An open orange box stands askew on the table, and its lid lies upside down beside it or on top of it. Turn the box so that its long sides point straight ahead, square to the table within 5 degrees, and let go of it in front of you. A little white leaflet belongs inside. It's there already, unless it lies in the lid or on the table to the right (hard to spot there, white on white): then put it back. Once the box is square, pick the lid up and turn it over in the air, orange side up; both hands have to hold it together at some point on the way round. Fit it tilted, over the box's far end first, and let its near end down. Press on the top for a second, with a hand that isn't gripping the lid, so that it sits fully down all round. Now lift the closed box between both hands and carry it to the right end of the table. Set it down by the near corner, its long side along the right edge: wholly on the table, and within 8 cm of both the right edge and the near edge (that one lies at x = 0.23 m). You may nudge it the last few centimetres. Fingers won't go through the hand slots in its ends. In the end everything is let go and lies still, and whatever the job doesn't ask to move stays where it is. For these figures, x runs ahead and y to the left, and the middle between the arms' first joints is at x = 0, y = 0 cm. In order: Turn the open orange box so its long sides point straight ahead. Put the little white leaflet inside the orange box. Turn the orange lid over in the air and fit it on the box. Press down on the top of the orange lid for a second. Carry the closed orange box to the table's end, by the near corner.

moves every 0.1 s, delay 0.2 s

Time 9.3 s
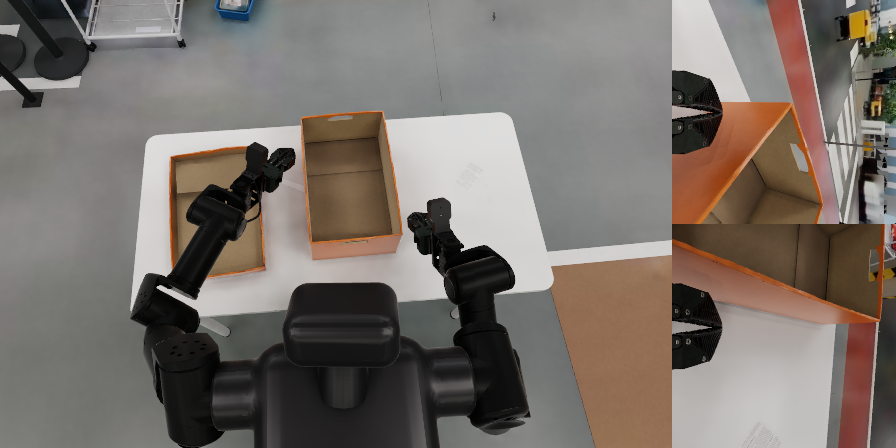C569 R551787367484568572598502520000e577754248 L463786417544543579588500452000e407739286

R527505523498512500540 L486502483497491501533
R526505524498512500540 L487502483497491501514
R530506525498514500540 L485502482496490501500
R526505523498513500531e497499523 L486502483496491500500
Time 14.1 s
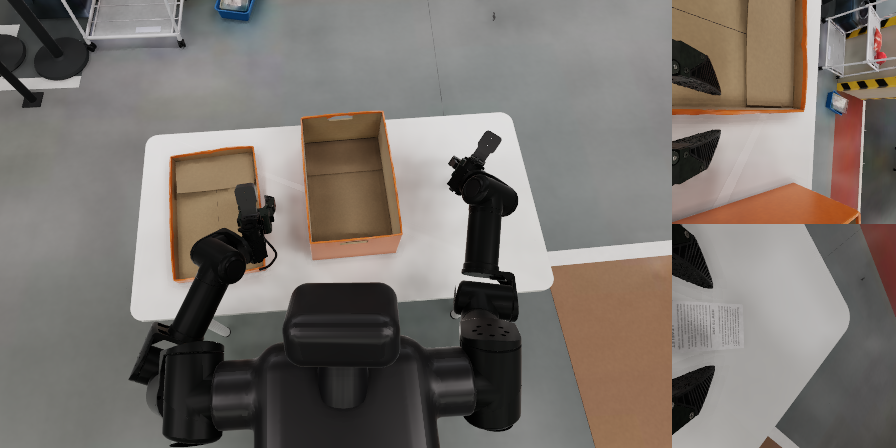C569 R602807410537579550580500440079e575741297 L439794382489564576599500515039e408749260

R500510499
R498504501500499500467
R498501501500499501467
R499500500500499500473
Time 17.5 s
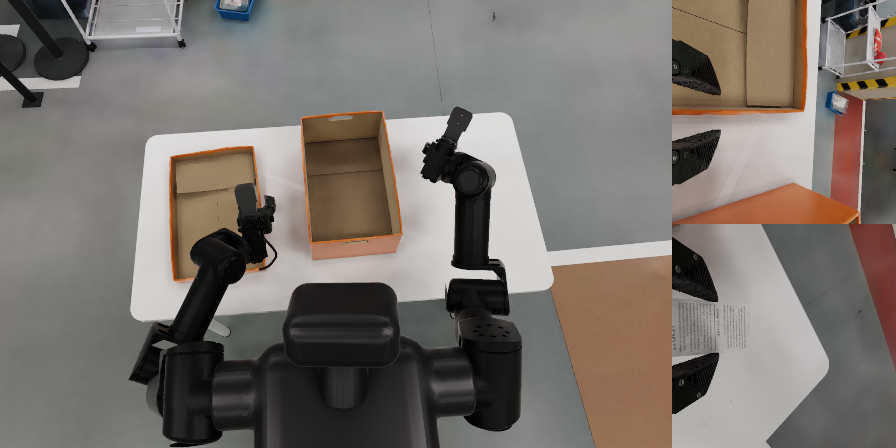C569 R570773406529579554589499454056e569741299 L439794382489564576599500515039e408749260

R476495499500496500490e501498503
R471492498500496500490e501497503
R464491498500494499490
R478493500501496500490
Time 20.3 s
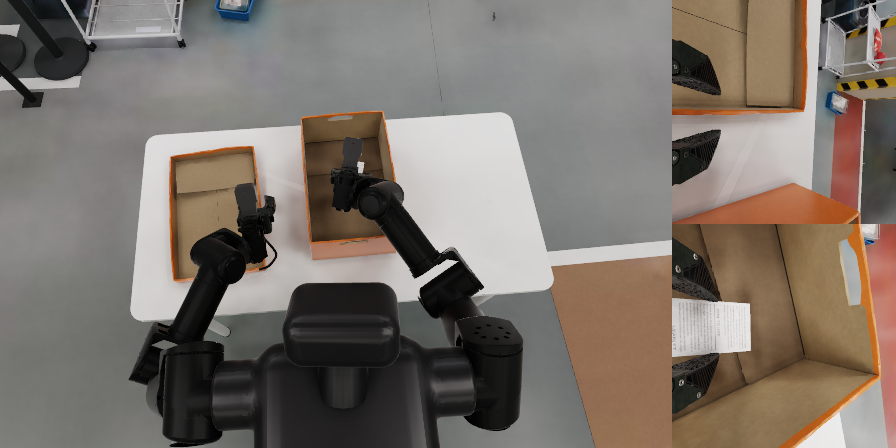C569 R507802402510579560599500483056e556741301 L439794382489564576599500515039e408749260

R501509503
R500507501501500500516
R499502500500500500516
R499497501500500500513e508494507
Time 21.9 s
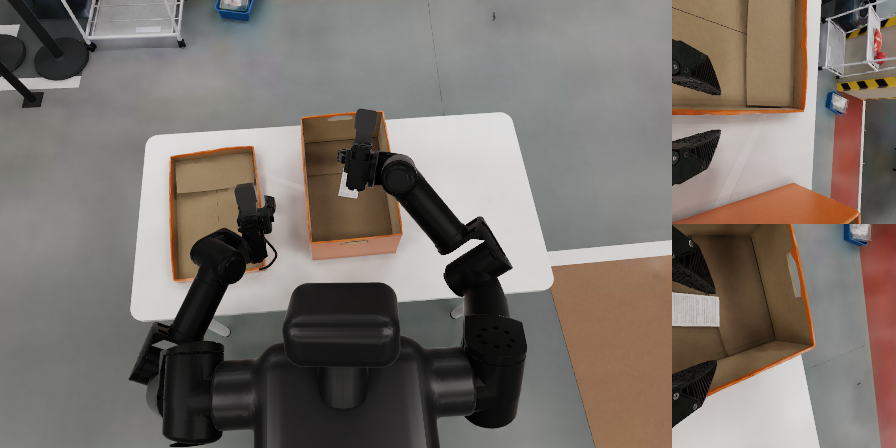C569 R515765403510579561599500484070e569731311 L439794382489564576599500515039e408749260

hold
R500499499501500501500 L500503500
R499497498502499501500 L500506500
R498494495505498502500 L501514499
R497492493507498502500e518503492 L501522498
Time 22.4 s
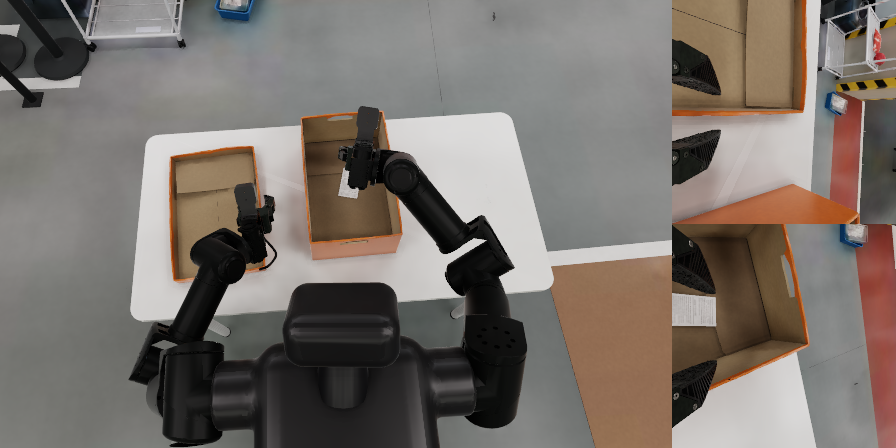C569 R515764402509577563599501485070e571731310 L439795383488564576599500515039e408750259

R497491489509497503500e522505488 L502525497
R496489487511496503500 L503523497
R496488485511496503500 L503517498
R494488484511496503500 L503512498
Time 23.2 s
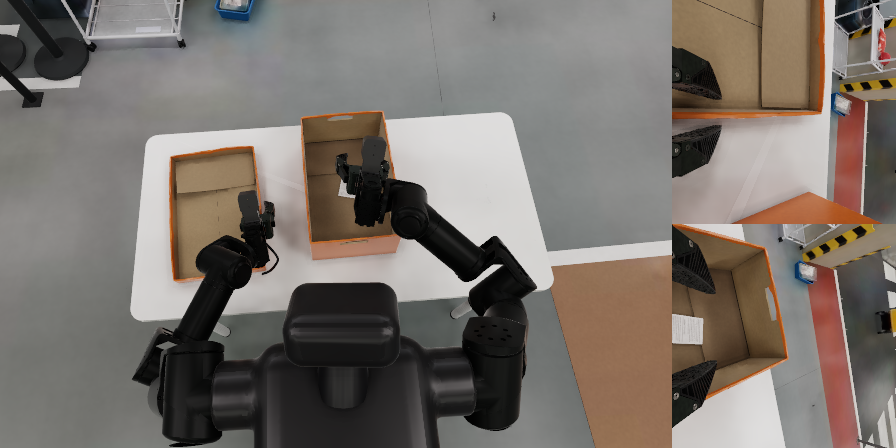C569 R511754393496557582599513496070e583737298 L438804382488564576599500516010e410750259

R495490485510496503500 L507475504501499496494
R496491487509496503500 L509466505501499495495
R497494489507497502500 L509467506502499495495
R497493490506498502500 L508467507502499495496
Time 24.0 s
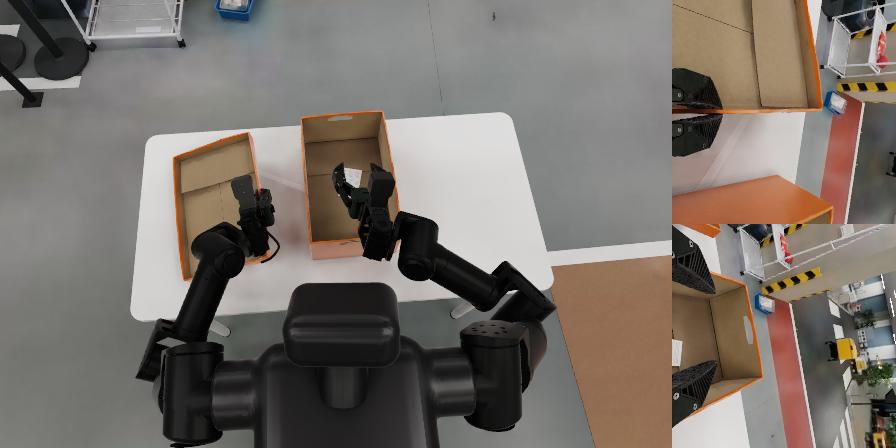C569 R508745384484532593598519510070e593740285 L443784385491564576598490520003e412750263

R497491490507498503500 L508462510503497493498
R496493488507497502500 L509462510503497492498
R495492489508497502500 L510461510504497491498
R496494489507497502500 L509462511504497491498
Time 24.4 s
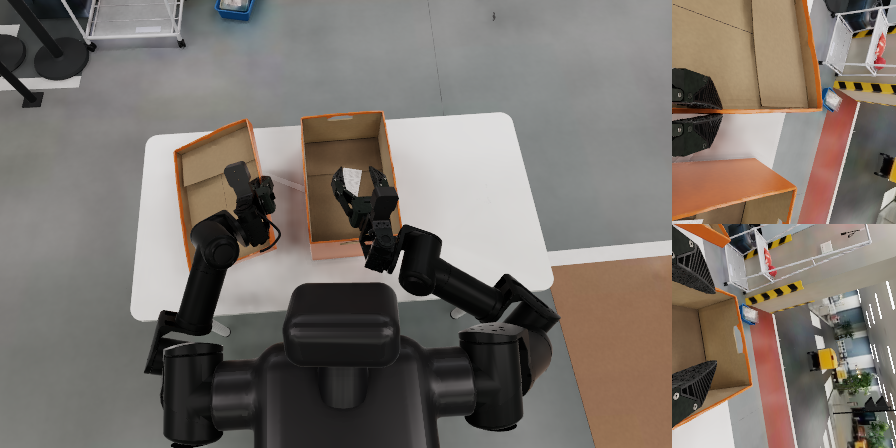C569 R506741380480521596596522516070e595741279 L446770388494563578595479523003e415751268

R495494489507497502500 L509463511504496491498
R496492489507497502500 L510463512504496490498
R496493489507497502500 L511463511504496489498
R496492489507497503500 L510463511503496490498e501493518
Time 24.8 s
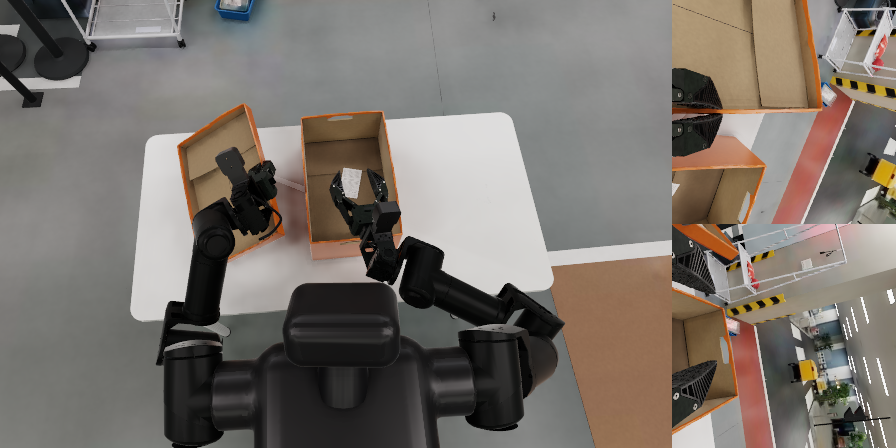C569 R504738376476510596595523522070e597741275 L450756392499560580590466527003e420750274

R496494489507497503500 L511463511503496490498e497491518
R497494490507497502500 L510464511504497491498
R497495490507497501500 L512465511504497490498
R496493490508497502500 L511464511504496489498
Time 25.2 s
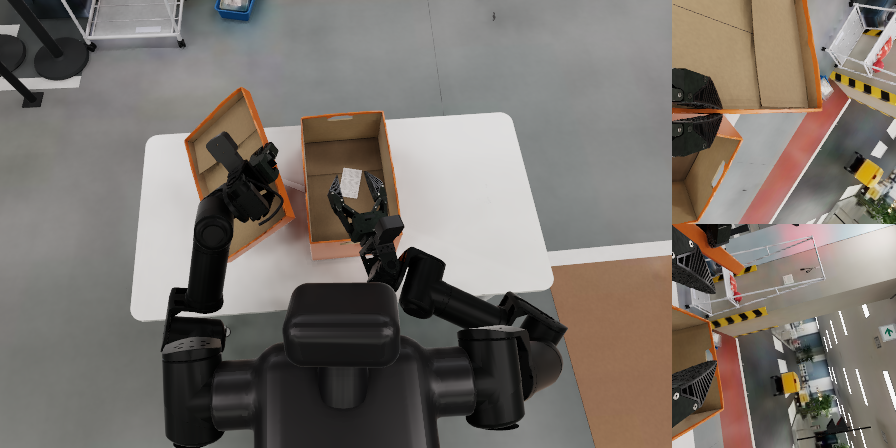C569 R503733371471497596593523529070e599741271 L454740397502556583581451531003e422748281

R496494490507498502500 L510465510503496489498e496490517
R496494489507498502500 L510466510503496489498e491488517
R495492489508497503500 L510466510504496491498
R496494490507497502500 L513468508503497491498
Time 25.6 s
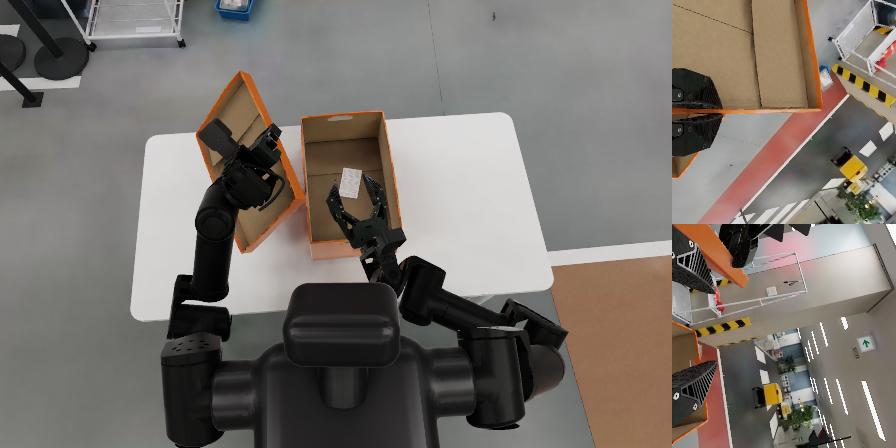C569 R501729367468485593591523535070e599742269 L457726401505552585570437534003e425745287

R496494490507497502500 L512467508503497489498e502490516
R496492489508497502500 L511465509504496488498e498488516
R496494490507497502500 L509469508504496491498
R495493490507497502500 L512469508504497490498
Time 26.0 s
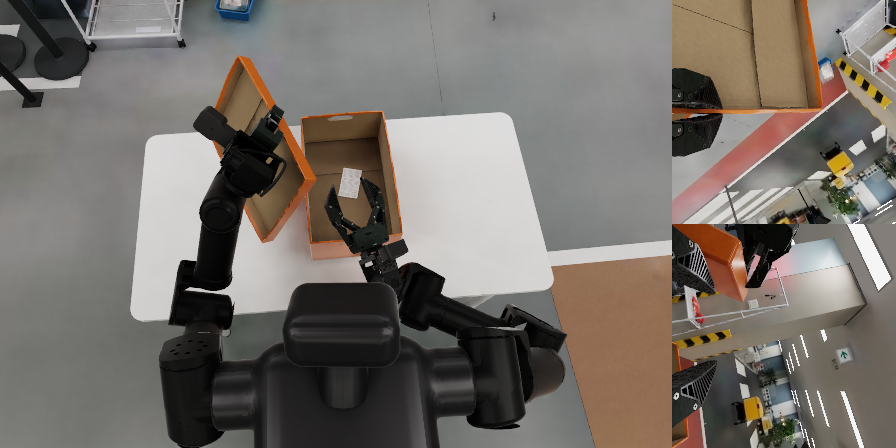C569 R500725363465475590589521540070e599742267 L461714404508548587559427535003e426742293

R495492489508497503500e494506493 L512467509504496488498e506488516
R495493490507497502500e493506493 L509470508503496489498e498486515
R497495493506498502500 L508474506503497492498
R498494493506498502500 L508476505503497493498
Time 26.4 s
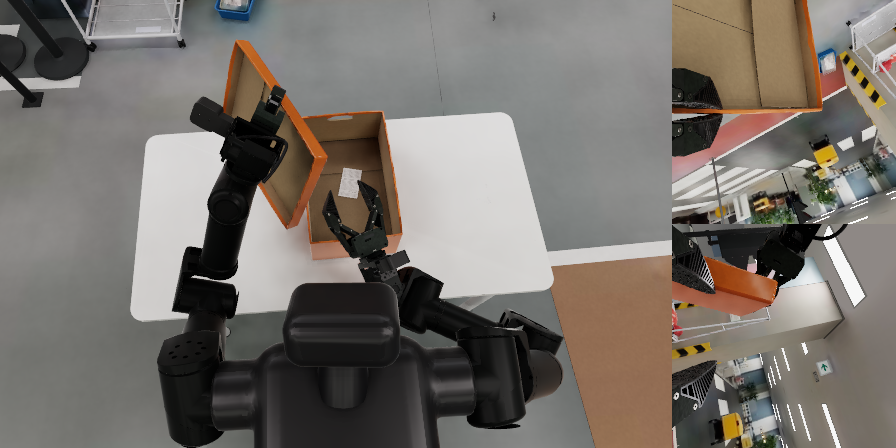C569 R498722359462463585586520547070e597744265 L465701408509542590543417534003e429737299

R497496494504499501500 L508478505502498493498e499489511
R497497495504499501500 L507482504502498494498e492487510
R498496495503499501500 L504486503502498496498
R498499497 L505492501
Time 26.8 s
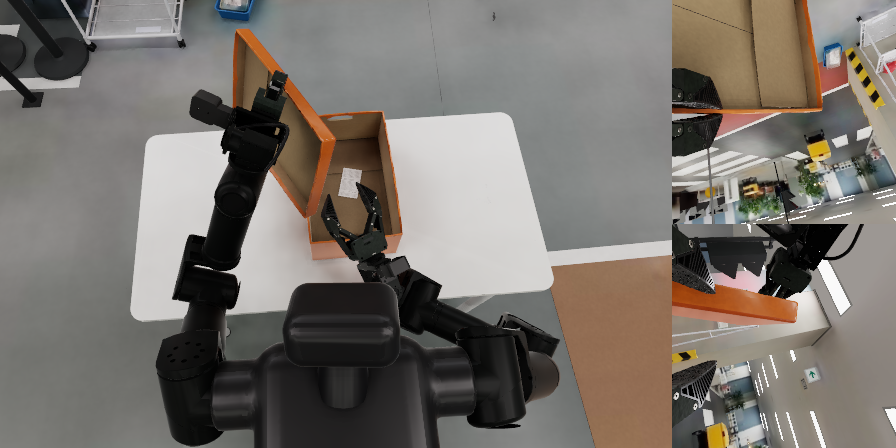C569 R498720357461457582585518550070e596745265 L466694409509539592533412534003e429733303

R498498497502499501500 L504492502501500498498e489491505
R498498498 L504492502501499497498e485488506
R498499498 L503491502
R498498497502499500500 L505492501501500498498
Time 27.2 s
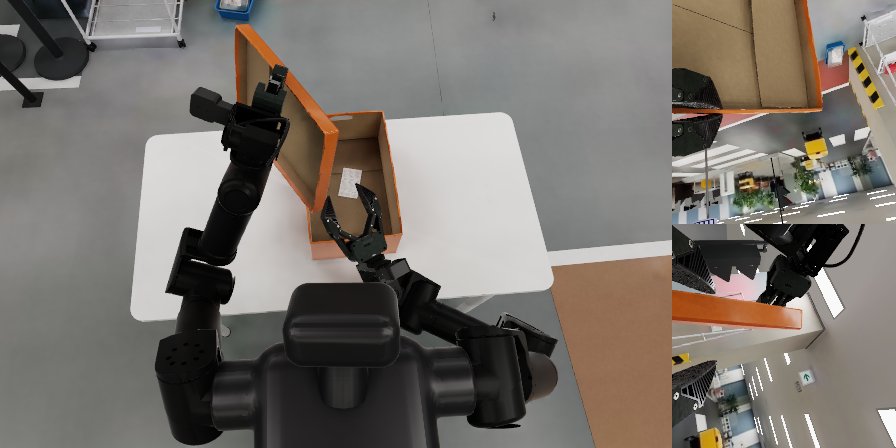C569 R497719356461456581584518550070e596745265 L467691410509538592530411534003e427731305

R498497497 L503491502502499497498
R499499498 L503492502e489489505
R499498499 L503494501e487489504
R499498499 L501497500
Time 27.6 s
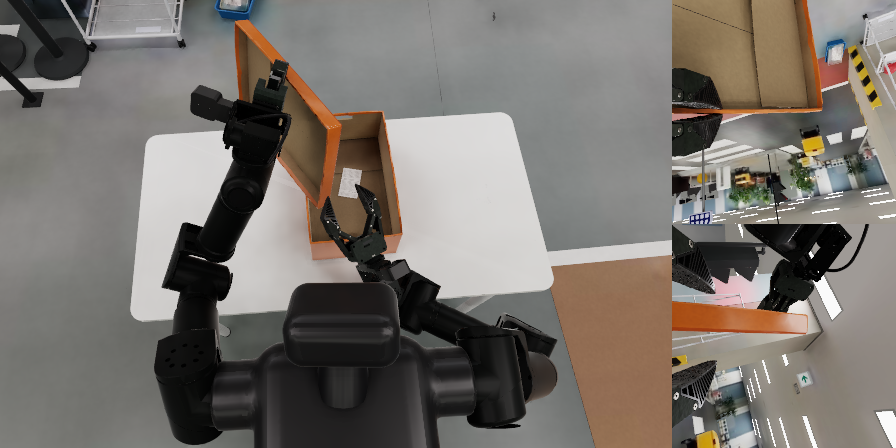C569 R497719356461455580584518551070e595745265 L468689411510537593526409533003e425728306

L502499499
hold
hold
hold
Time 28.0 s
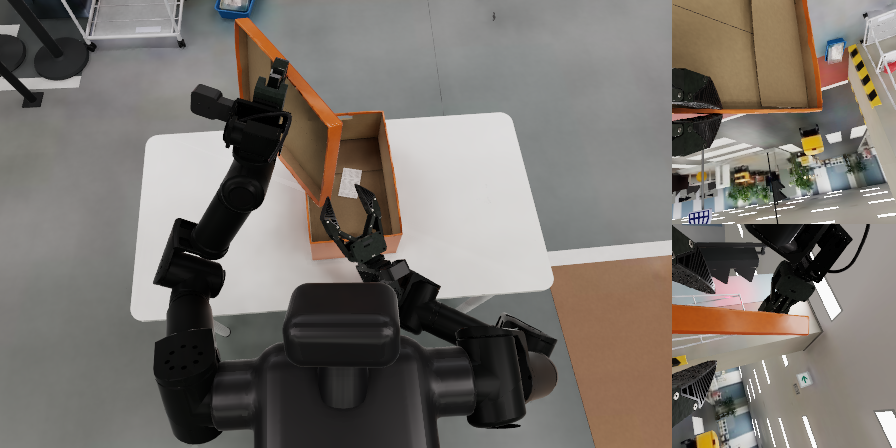C569 R497718355461454580584517551070e594746265 L468688411510536593527409532003e423726307

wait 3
R494497505500500502500
R489493510499500504500
R487490517498500504500
R487487521498500504500 Le488491502
R491488518 Le485489502
R494491513 L500498501
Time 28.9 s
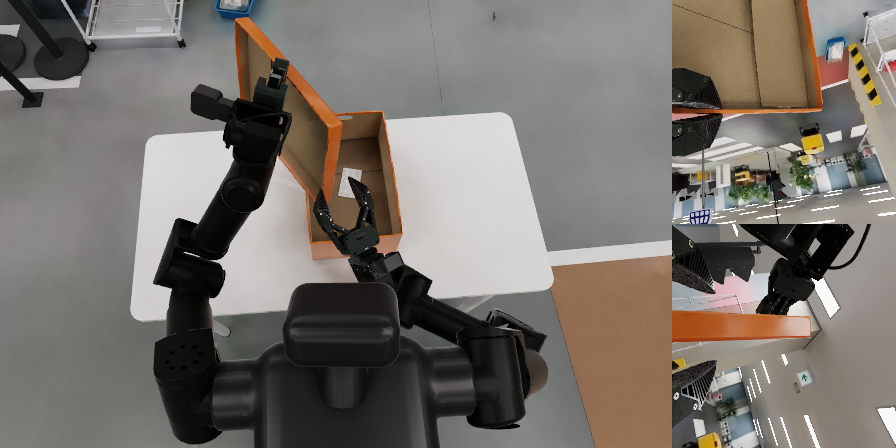C569 R492715361463454580583522551070e590748268 L469688411510536593526409533003e422726307

R497497508500500500460 L502498500
R499499504500500500460
R501501502499500500460
R501501501499500500460
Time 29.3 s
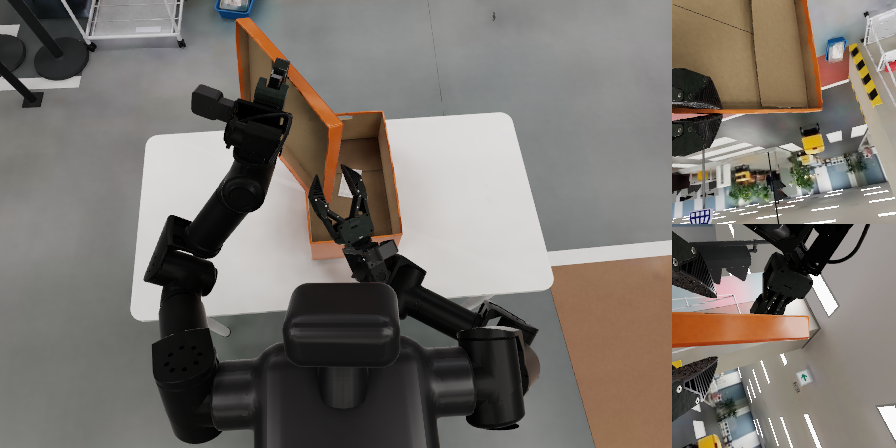C569 R490712364463453580583522552044e587748271 L469688411510536593527409532003e419724307

R500500500500500500468
R500501501500500500468
R500501501500500500468
hold
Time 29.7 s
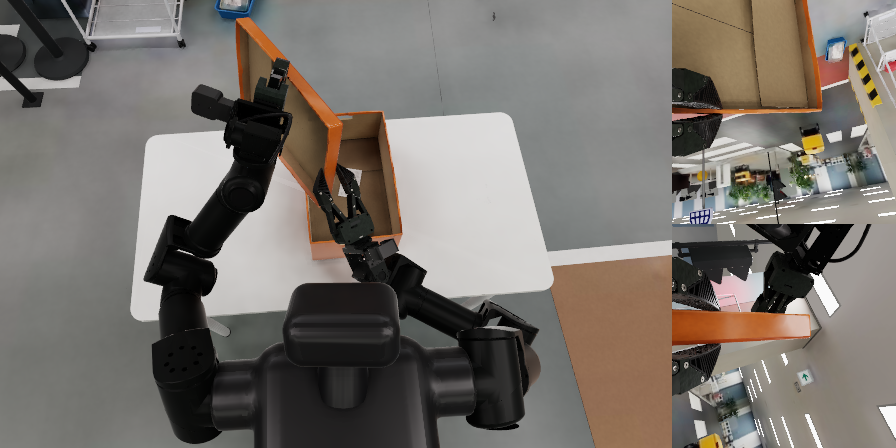C569 R491712364463454580583523552034e588748271 L469688411510536593527409532003e419724307

hold
R501501500501500498490 L498500499501500497498
R502500499502500495490 L496500498502500495498
R503499498504500490490 L492501495504500489498e490510488
R503498497505500485490 L489502492505500485498e489516482
R504498497506499483490 L487504490506499483498
R505498497507499482490 L487505490507499483498
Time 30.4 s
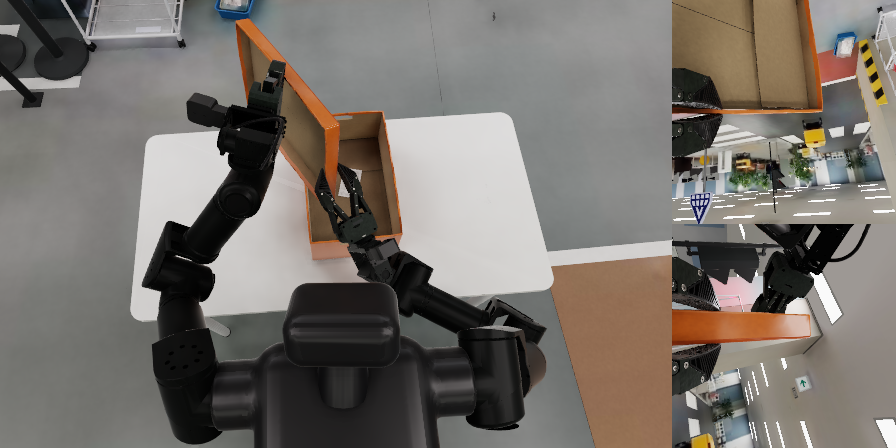C569 R491712364455456578585506552034e595744272 L466688409515528595511404527004e417730301

R505499496507500482490e524482500 L488507490507499482498
R504499496507500482490e523482499 L488508489507499482498
R504500496507500482490 L488511490506500482498
R504500496507499482490 L488512490506500482498
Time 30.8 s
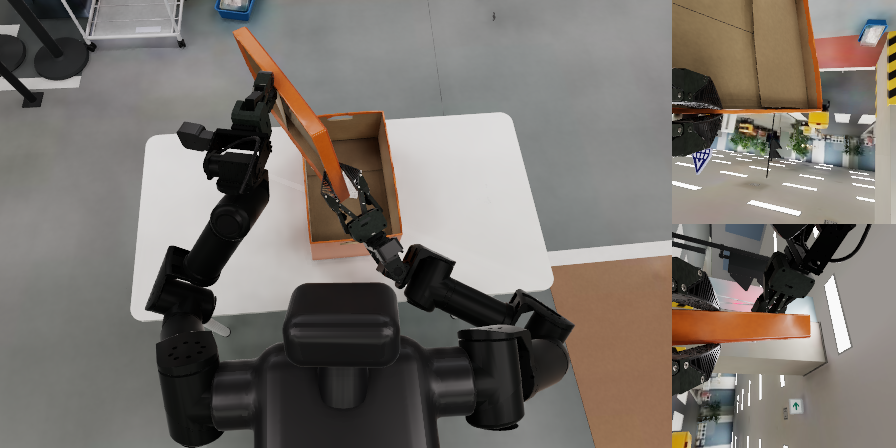C569 R493711363445461574583482552034e603737274 L462691405519516597489402518003e417739292

R504500496507499482490 L489514490506499482498
R504501496507500482490 L489515490507499482498
R504501496507500482490 L490517490507499482498e505517464
R504502496506499482490 L491518491506499482498e504514465
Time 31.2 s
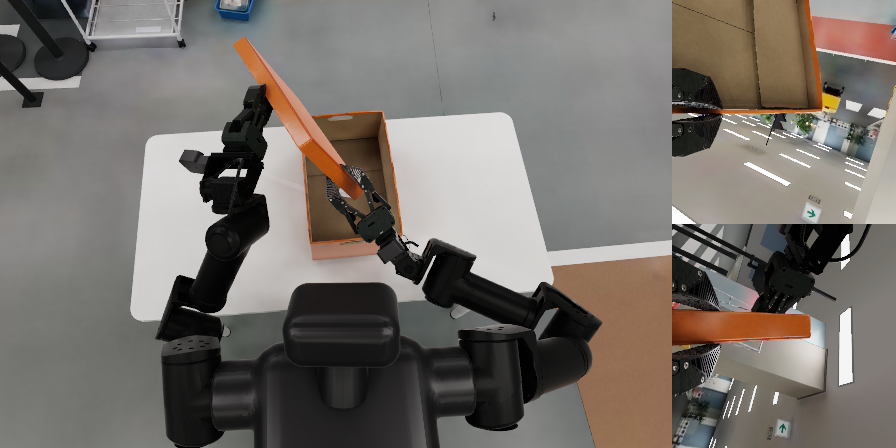C569 R494711361436469570575456550034e612728274 L458695402522501598464407509004e420748278

R504501496506500482490 L492518491506499483498
R504501496507500482490 L493518492506499483498
R504503496507500482490 L495521493506499482498
R504504496507499482490 L496523493506500482498e502505473
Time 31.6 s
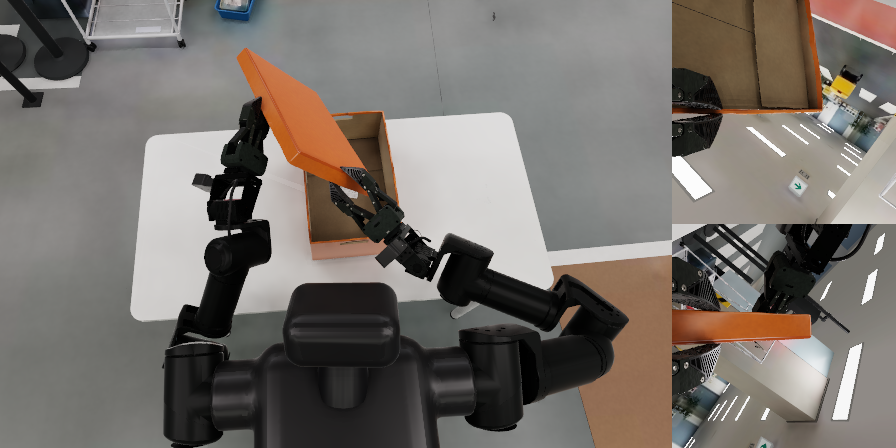C569 R495712360429481567560434545034e618719275 L456702399519486597441419500004e423754265

R504504496507499482490 L497525494506500482497e496502477
R504504496507500482490 L499525494506499484497
R505505496506500482490e506487498 L500526495506499483497
R505505496506500482490 L502526496506500482497e502501490
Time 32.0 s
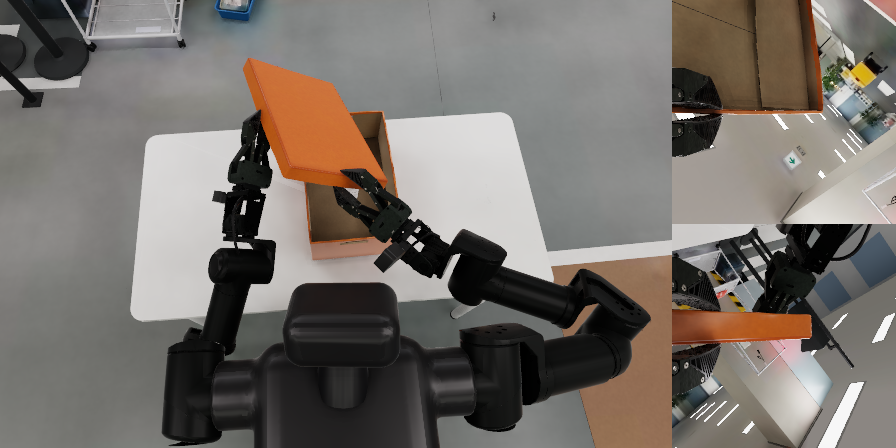C569 R496714358425493565540417538034e622711275 L455710396513472595422438493004e426756256

R505505496507500482490 L503526497506500483497e497500497
R505506497507500482490 L505527497506500484497
R506507497506500483490 L506528498506499483497
R506507497506500483490 L508528499505499482497
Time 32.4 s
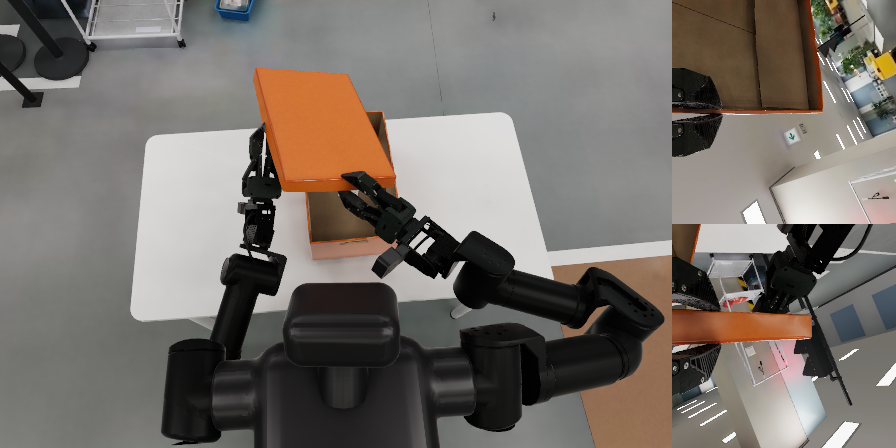C569 R498716356425509565513405528034e624706275 L457721394503460591408464487004e430757253

R505505498505500486490 L507522500504500486497e502499512
R504504499504500490490 L505516501503500490497e494498513
R502501499502500495490 L502508501502500496525
L500504501500500499525
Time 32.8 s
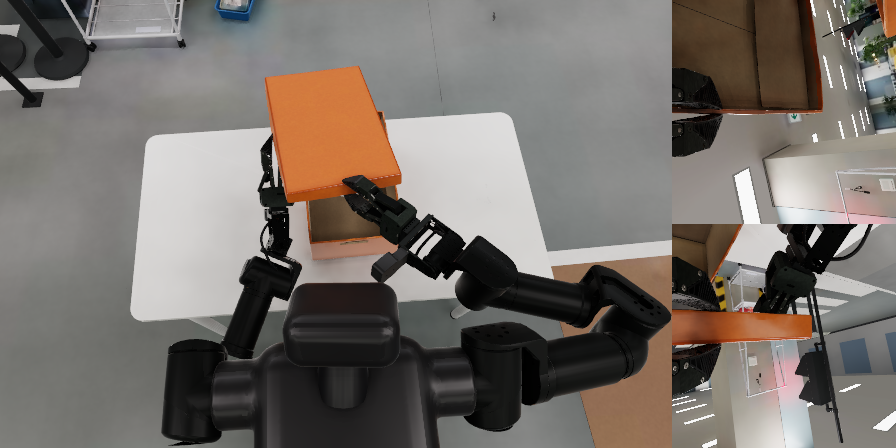C569 R500718355427518566496403523034e624704276 L460728394495455589403482485005e433758256

L499501500500500499521
R499497500 L500501499500500500509
R499497500
R500498500
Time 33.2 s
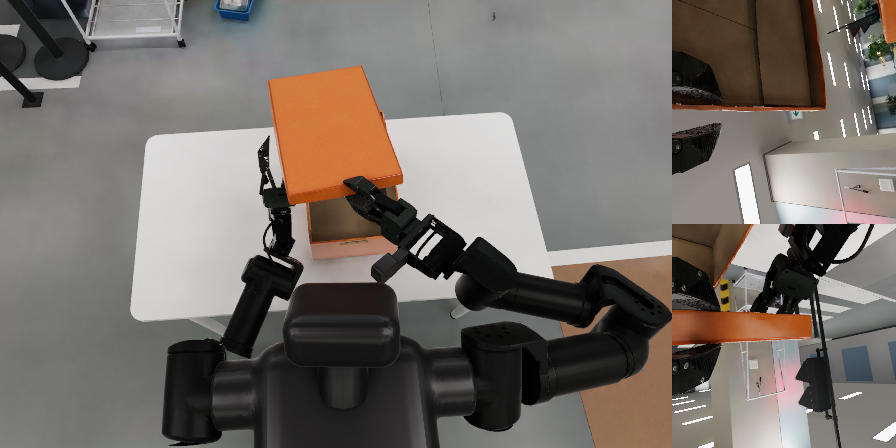C569 R500719355427519566495403523034e624704276 L460728394494454589403483485027e433757257

R500498500
R500497500
R499498500 L499512497
R499497500 L498522494
R499497500 L493532492497500503500
R499497500 L489534490496499506500
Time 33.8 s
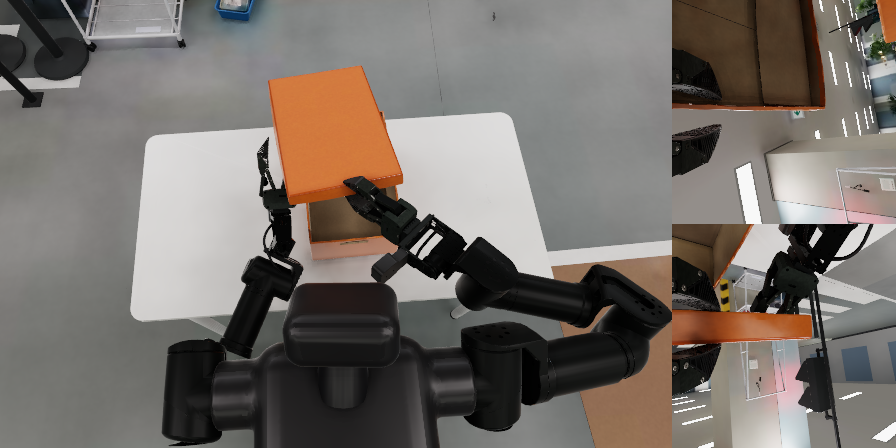C569 R500719355427519566495403523034e625704276 L459732393494454588403483485028e431757256

R502503499 L481523491495497512500e476497487
R504508498500501501490 L476512493494496515500e472495483
R510522498498504500490e502504491 L477502493495497516500
R513530497497505499490 L479502493494497515500
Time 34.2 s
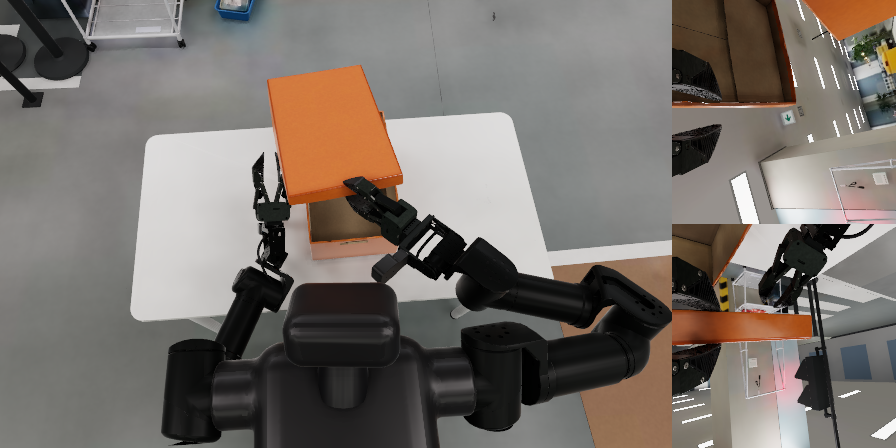C569 R501720355427519566496403523034e625704275 L452742390498460591407467483028e425756251

R510525496497503500490 L484501495496498510500
R509521497498503500490 L486500495497498509500
R509520497499503499490 L485503496496498511500
R508520497499503499490 L485502496496498510500e494497488
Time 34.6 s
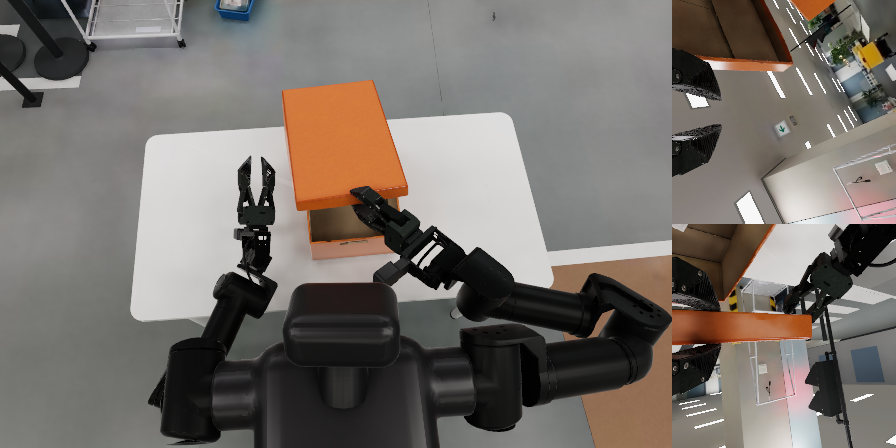C569 R505730354432521570497403526034e625705272 L445743388502466594416448483028e417754245

R505512498 L492500497498499505500e501500492
R503509499 L491500497497498507500
R503506499499501500490 L490502498495498511500
R504506500 L490500497496498510500
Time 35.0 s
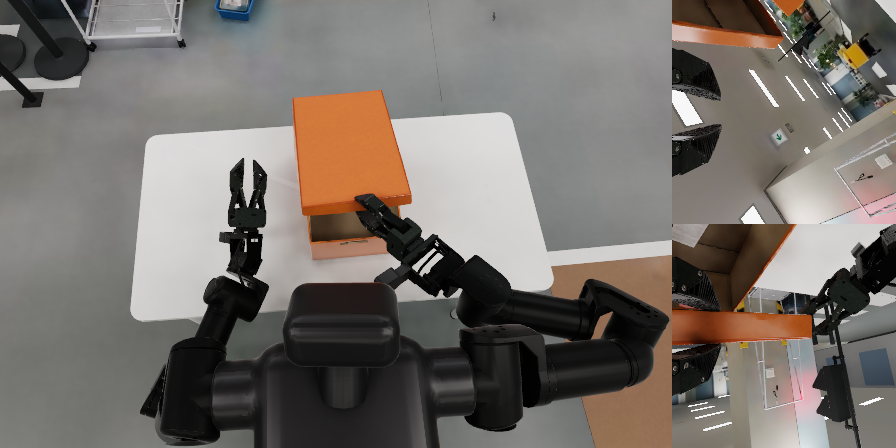C569 R507735353433522571497404527034e626705270 L441744387503472596424437484028e414753242

R502503499 L493500498496499512500
L495502499494500516500
L498500500494500517500
L502499500494500516500
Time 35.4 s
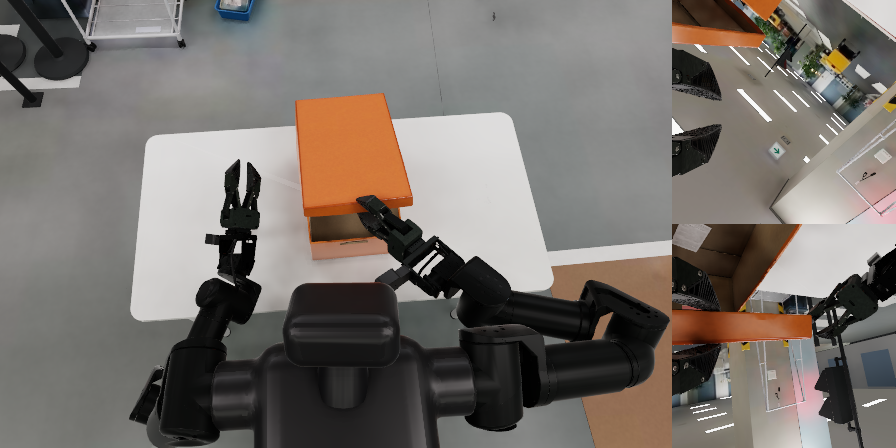C569 R508737353434523571497404528034e626705270 L438745386507480598439422488028e409750240

L506499500493500516500
L507499501493501516500
L507497501495501513500
L504498501497500509500e498499502
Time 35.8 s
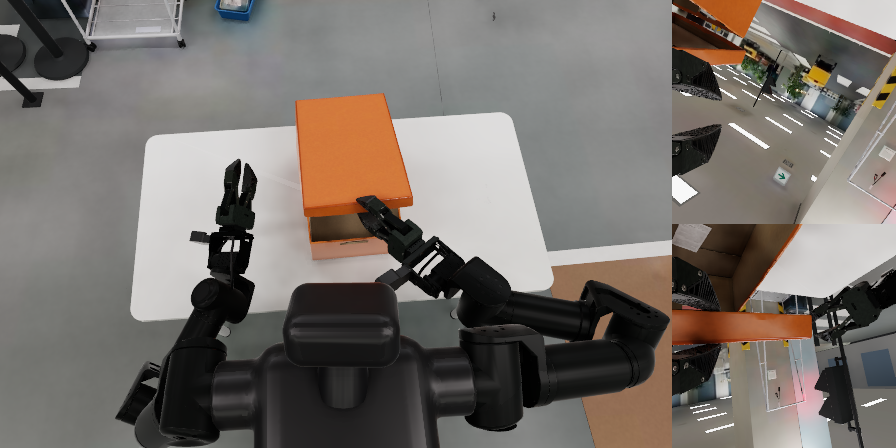C569 R508736353434523571497404528034e626705270 L439746387510492599459409497028e405748240

L504499500498501504500e502501500
hold
hold
hold
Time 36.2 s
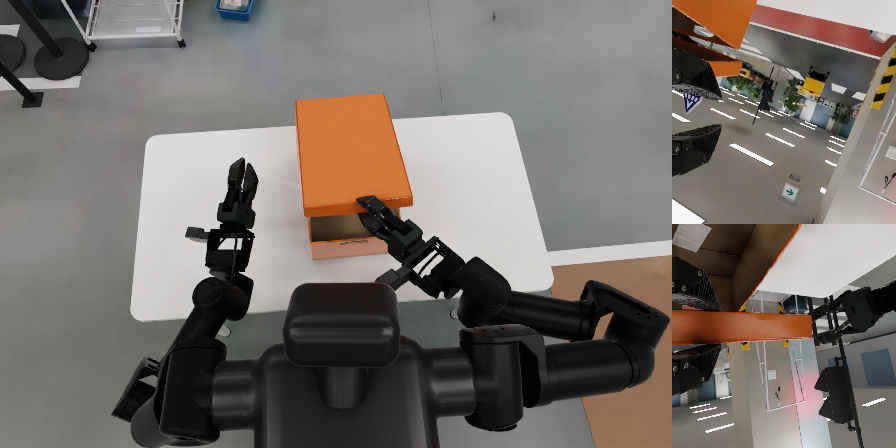C569 R508736353434523571497404528034e626705270 L440745387511494599465407499028e404747241

hold
R499501500 L501500500501501502524
L501500501501502505524
R499502501501501500490 L502501502500504511519
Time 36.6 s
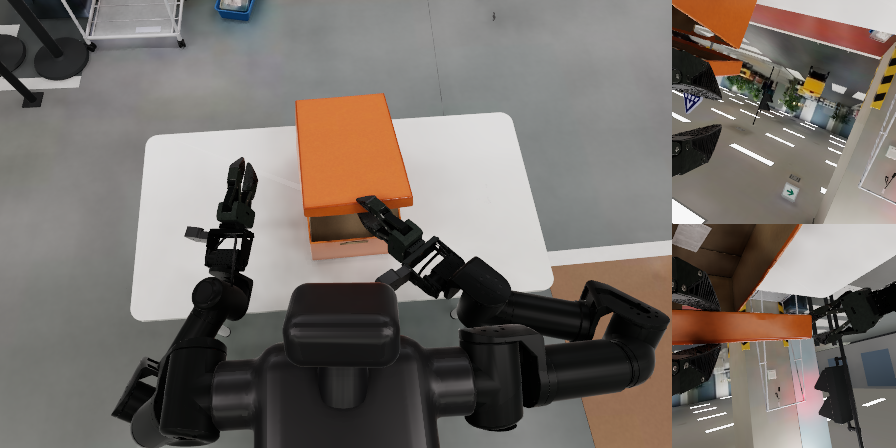C569 R508737353434523571497404528034e626705270 L441745387512494599466406498039e402746242

R499504501 L505500502500506515507
R498510500 L505500502500507517500
R498514500500501499490 L505501502500507517500
R499519498 L505500502500507518500
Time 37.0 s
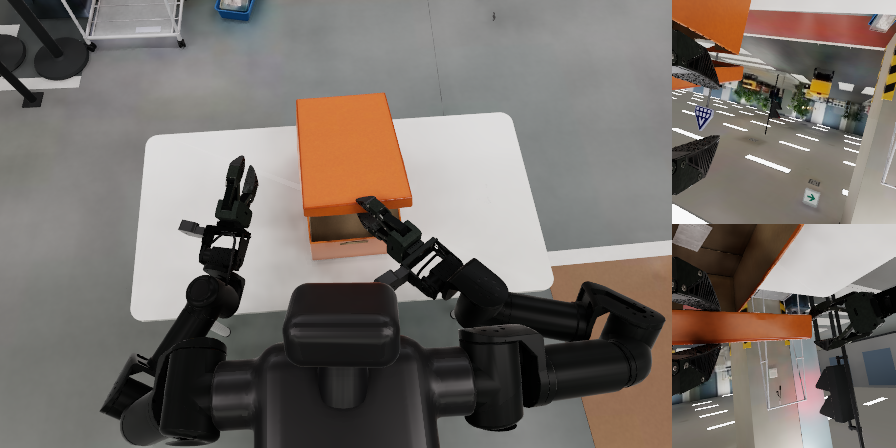C569 R508739353435522572496404527034e625708270 L442745387522497598487401500051e396742244

R499524495 L506500502500508518500
R500525491501500501490 L505500502501508518500
R500524488503500501490 L504500502501507518500e486486509
R501526487504500500490 L505501502500507517500e487487509
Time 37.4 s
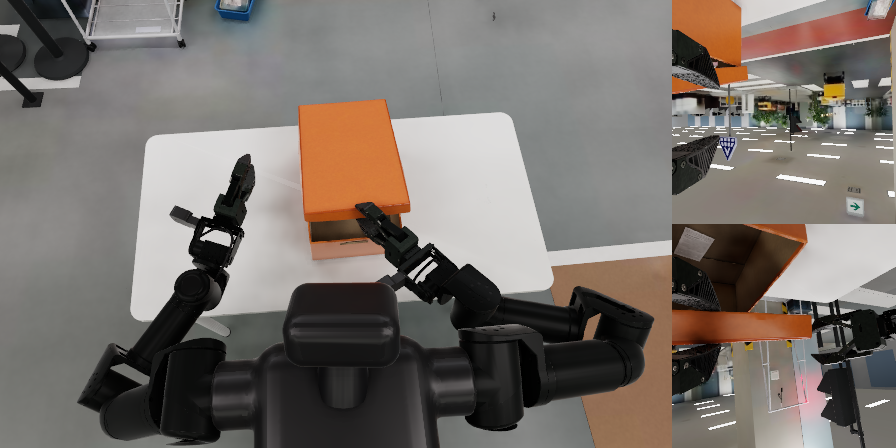C569 R508747351435520573497403524034e623712268 L445745388533503595513401499051e388736248

R501526487505500500490 L504499503500507517500
R500527488505500501490 L503499503501507518500
R499528490506500501490 L504499503501507518500
R500523493505500500490 L504500503500507518500
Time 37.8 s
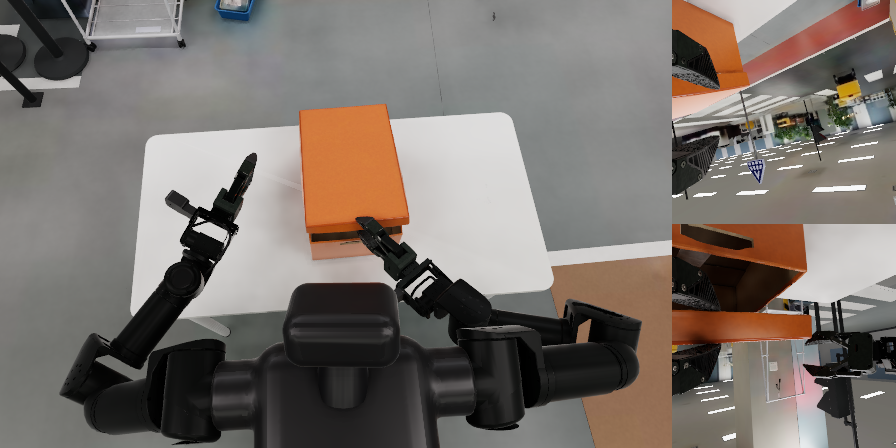C569 R508756347435514575498401517034e622715266 L447744388540510591534406496051e383730251

R500517495503500500490 L504499502500508518500
R499507497501500501516 L504499502501508518500
R499501499500500500516 L504499503501507518500
R499501498499499500514 L504500503500507518500
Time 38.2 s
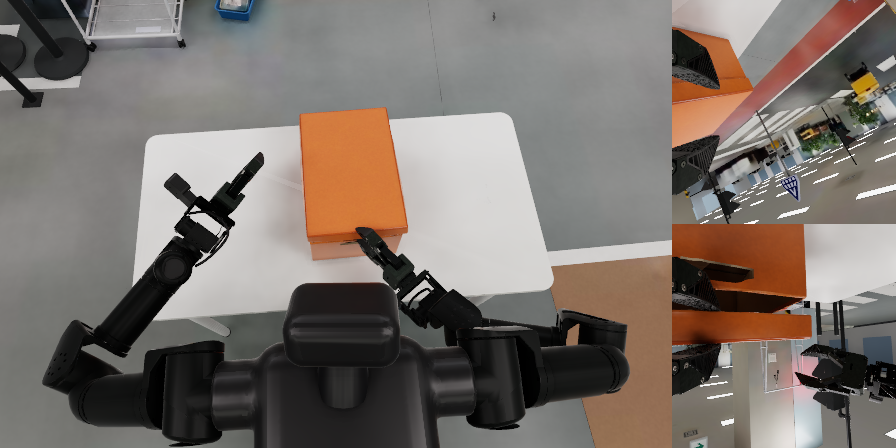C569 R508762345435510576498401511034e620719265 L449744389546520587556418490051e379723256

R499503497499500500506 L504499503501507518500
R501508494e498505493 L503498503501507517500
R501513491 L504499503500507517500
R501519493 L503498504501507518500
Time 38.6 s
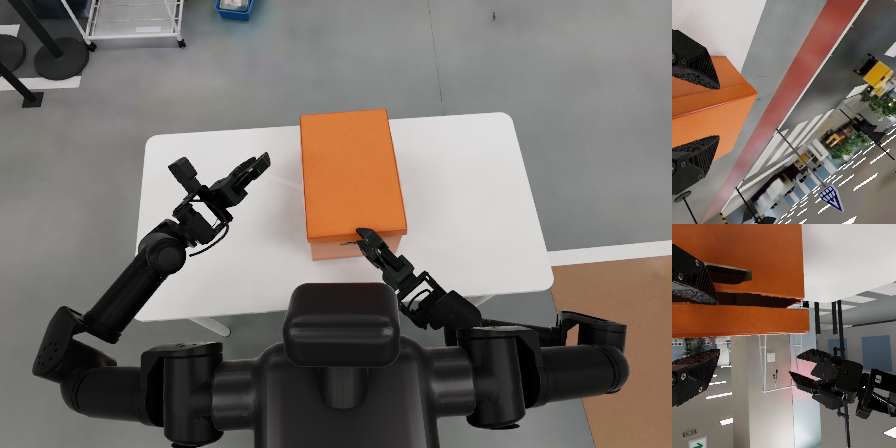C569 R508763344435509575498401511048e620720264 L452745389548532582574435482051e377719262

R501522496 L504498503501507518500
R503528496 L508499503501507517500
R500520497 L514499503501507517500
R508515490 L520502503500507517500
